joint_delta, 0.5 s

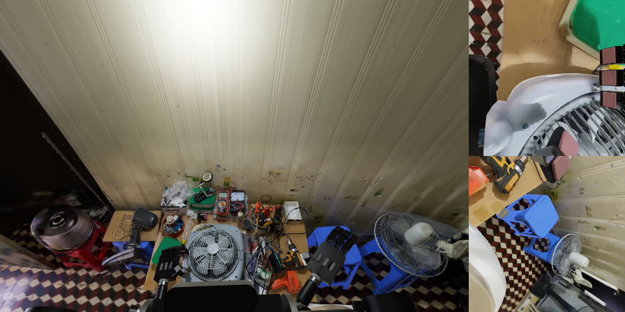R joints 95 -78 -132 -109 -91 86 63, 350 -470 397, 93 2 -37, 1 -100 -2, 117, tips -37 85 167, 68 210 227, 66 238 202, 64 257 170. L joints 92 100 73 57 36 30 144, 412 235 130, 44 -87 -21, -66 -48 58, 84, tips -26 -97 159, -2 -183 189, -7 -206 164, -9 -223 134. Camera -48 -41 1521, 69 -2 -73, -4 -100 -1

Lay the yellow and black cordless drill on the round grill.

Rt499500500i500500500m499500500r500500500 L494500499496501498500499t500500500i500500500m500500500
